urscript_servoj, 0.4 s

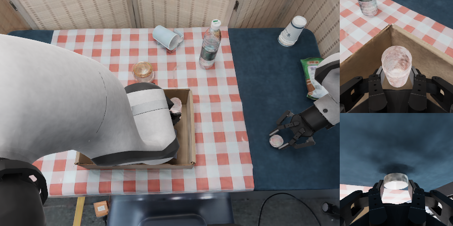R joints -16 29 -17 -125 30 108 -33, 356 -394 34, -30 63 -71, -92 -39 4, 43. L joints -20 16 -11 -137 -130 163 104, 460 -25 80, 39 -54 -74, -79 -61 3, 44. Camera 147 -2 765, 40 -2 -92, -3 -100 1
servoj([-0.2814, 0.5006, -0.3049, -2.1855, 0.5293, 1.8896, -0.5755]) # right
rq_move(127) # right
servoj([-0.3484, 0.2744, -0.1868, -2.3892, -2.2639, 2.8365, 1.8114]) # left
rq_move(123) # left

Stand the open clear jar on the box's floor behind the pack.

servoj([-0.3055, 0.5339, -0.2886, -2.1704, 0.5688, 1.8990, -0.6264]) # right
rq_move(247) # right
servoj([-0.3697, 0.3256, -0.1583, -2.3505, -2.3354, 2.8339, 1.9033]) # left
rq_move(124) # left
